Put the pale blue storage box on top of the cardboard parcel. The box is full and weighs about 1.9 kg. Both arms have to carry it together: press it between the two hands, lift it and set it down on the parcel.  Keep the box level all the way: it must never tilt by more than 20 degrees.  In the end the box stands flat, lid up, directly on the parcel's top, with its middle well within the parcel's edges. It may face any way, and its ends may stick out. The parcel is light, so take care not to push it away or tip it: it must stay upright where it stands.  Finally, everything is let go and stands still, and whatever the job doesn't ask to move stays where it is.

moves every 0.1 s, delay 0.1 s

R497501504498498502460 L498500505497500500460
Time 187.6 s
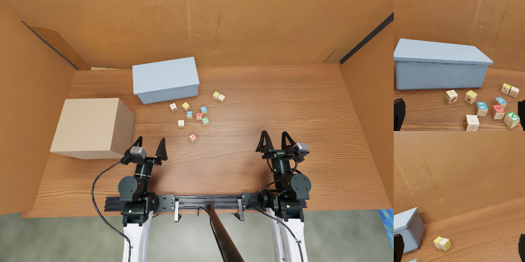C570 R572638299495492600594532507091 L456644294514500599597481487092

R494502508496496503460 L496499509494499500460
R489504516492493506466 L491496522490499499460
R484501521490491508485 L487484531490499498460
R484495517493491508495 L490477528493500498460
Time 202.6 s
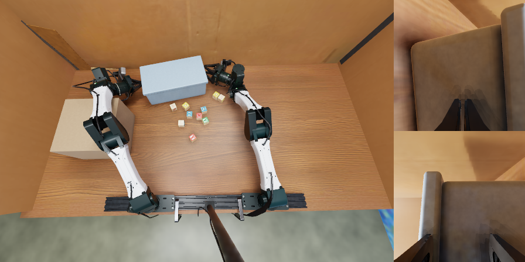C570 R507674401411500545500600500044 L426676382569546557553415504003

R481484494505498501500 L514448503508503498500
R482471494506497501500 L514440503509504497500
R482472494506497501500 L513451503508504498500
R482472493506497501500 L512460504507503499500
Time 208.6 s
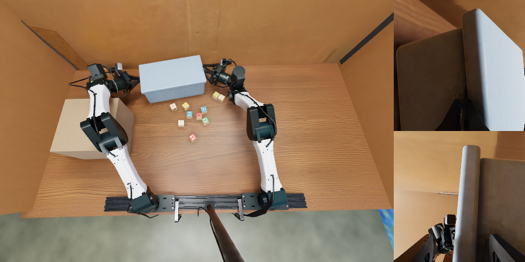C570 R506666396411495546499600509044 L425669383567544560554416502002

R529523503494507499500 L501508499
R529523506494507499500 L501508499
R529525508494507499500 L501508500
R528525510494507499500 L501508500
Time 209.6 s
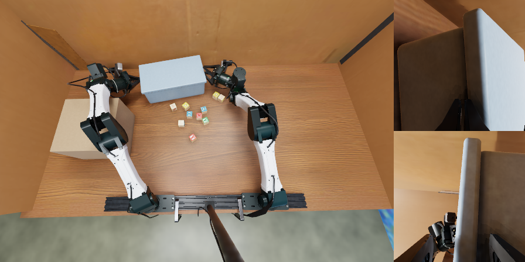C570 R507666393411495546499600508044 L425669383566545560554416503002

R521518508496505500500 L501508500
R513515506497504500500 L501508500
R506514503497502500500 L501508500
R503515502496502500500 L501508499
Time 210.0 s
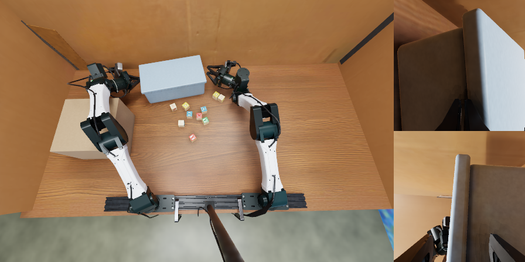C570 R512668395413496549499600507044 L425669383566545560555416502002

R503515502496502500500 L501508499
R504515502496502500500 L501507499
R504514502496502500500 L501507498
R504514502496502500500 L501507498
R504514502497502500500 L501508498
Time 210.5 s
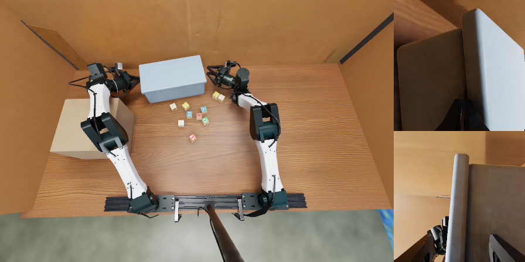C570 R512668395413496549499600507044 L425669383566545560555416502002

R504513502497502500500 L501508498
R503513502497502500500 L501508498
R504513503497502500500 L501507498
R504513503497502500500 L501507498
R504513503497502500500 L501507498
R503513503497502500500 L501508498
R504513503497502500500 L501507498
R499507502495501500500 L501507498
R495502501494500500500 L501507498
R489497501494499499500 L501507498
R486489501495498500500 L501507498
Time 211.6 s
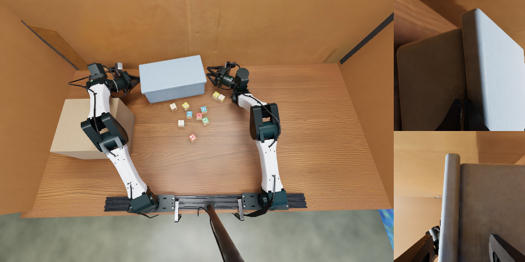C570 R512671395413499549500600502044 L425669383567545560555416501002

R482483500 L501507498
R480477500502498501500 L501507498
R480479499502497501500 L501507498
R481482498501497501500 L501507498
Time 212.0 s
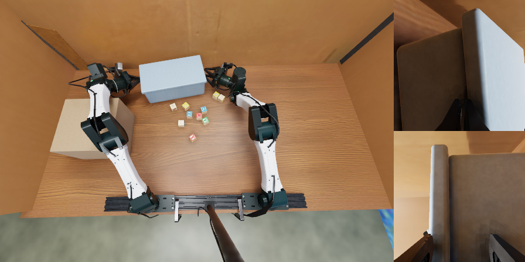C570 R508671394412503547501600496044 L425669383567544560555416501002

R477480495502496501500 L503507498
R475479492503495502500 L505506498499501499500
R475469492504495502500 L507504499499501499500
R475459492505495502500 L509501499499502499500
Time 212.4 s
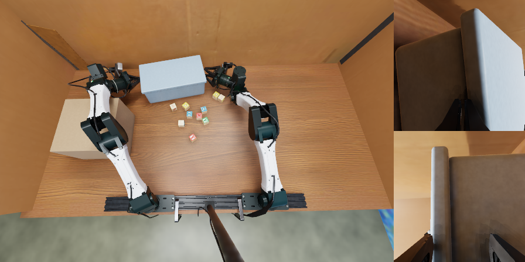C570 R508671395412504547502600495044 L425669383567543560554416500002

R475450493508495502500 L512497499499502498500
R475442494511495503500 L513493499500503498500
R478447494510495503500 L513493499500503498500
R482453494509495503500 L515488500501504497500
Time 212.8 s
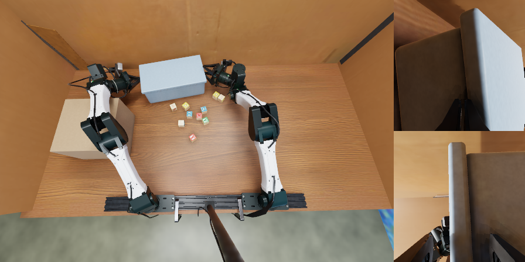C570 R506666395412502547501600497044 L425669383568543560554416499002

R484455494509496503500 L516483500503504496500
R486460495508496503500 L517479500504505496500
R487465496507497502500 L518476500504505496500
R487465496507497502500 L518476500504505496500
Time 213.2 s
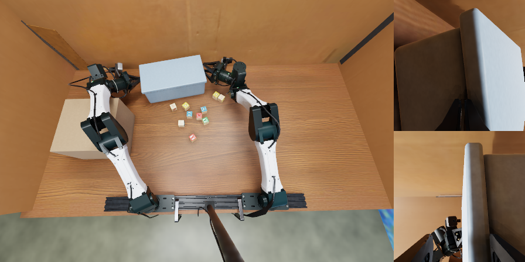C570 R506663395412501547501600499044 L425669383568542560554416499002

R488468496506497502500 L518473500504505496500
R490470497506498502500 L518471500505505495500
R490471497506498502500 L519470500505505495500
R490474497505498502500 L519469500505505495500
R491477497504498502500 L519468500505505495500
R491478498504498502500 L519468499506506496500
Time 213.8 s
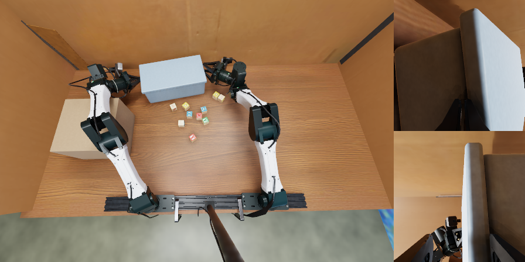C570 R506663395412501547501600499044 L425669383568542560553415499002

R491478497504498502500 L519468499506506496500
R491478497504498502500 L518468499506506496500
R490478497504498502500 L518468500506505496500
R490478497504498502500 L518468500506505496500
R490478497504498502500 L518469499505505496500
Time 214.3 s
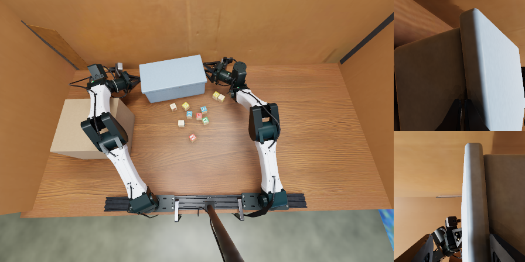C570 R506663395412501547501600499044 L425669383569541560552415498002

R490478497504498502500 L518468499505505497500
R490478497504498502500 L518468499505505497500
R490478497504498502500 L518468499505505497500
R491474497505498502500 L516468499505505497500
R491469498506498502500 L515468499505505497500
R491467497507498502500 L513469500506504498500
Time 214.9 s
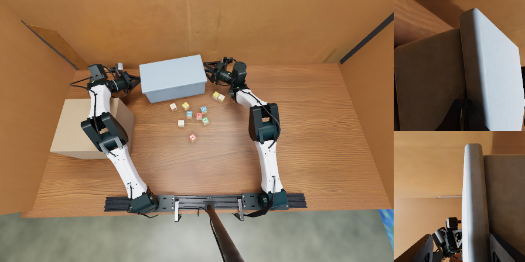C570 R507663396412501548501600499044 L425669383569541560552415499002

R490464496508497502500 L512469500506504498500
R491464496508497502500 L511470500506504498500
R491464497508497502500 L511470500506504499500
R492465497508497502500 L510471500506503499500
R492466497508497502500 L510471500506503499500
R492468497507497502500 L509472500505503499500
R493469497507498501500 L509473500505503499500
R493471497506498501500 L508473500505503499500
R493473498506498501500 L507474500505502500500
R493474497506498501500 L507475500504502500500
R493476497505498501500 L506477500504502500500
R493476497505498501500 L506476500504502500500
R493476497505498501500 L506477500504502500500
R493476497505498501500 L506477500504502500500
R493476497505498501500 L506477500504502500500
R494476497505498501500 L506476500504502500500
R494477498505498501500 L506476500504502500500
R494477497505498501500 L506477500504502500500
R494477497505498501500 L506477501505502500500
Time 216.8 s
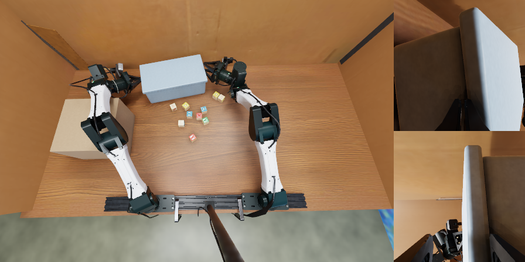C570 R507663396413501549501600499044 L426669383569541559551414499002

R493477497505497501500 L505477501505502500500
R495477497505498501500 L503476501505501501500
R496477498505498501500 L500476501505501501500
R496477498505498501500 L498476501505500501500
R497477499506499501500 L496475501505500502500
R498477499506499501500 L494474501505499502500
R498477499505499501500 L494474501506499502500
